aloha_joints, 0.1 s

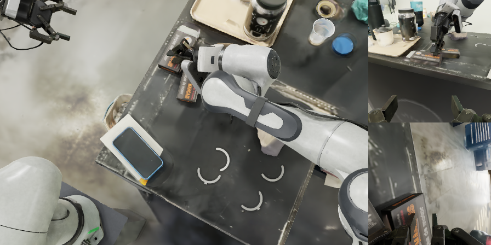R joints -25 80 62 -103 -30 166 -145, 563 231 51, -1 80 -59, 15 59 79, 28. L joints -78 -66 119 -101 -1 108 116, 484 523 124, 30 -85 -42, -94 -34 0, 82. Camera 159 -15 1009, 23 12 -97, 46 -89 0
[-1.354, -1.159, 2.068, -1.769, -0.022, 1.893, 2.019, 0.93, -0.431, 1.394, 1.078, -1.801, -0.526, 2.892, -2.533, 0.32]

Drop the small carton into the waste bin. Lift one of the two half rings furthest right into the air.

[-1.354, -1.159, 2.068, -1.769, -0.022, 1.893, 2.020, 0.93, -0.432, 1.389, 1.078, -1.802, -0.525, 2.891, -2.530, 0.31]
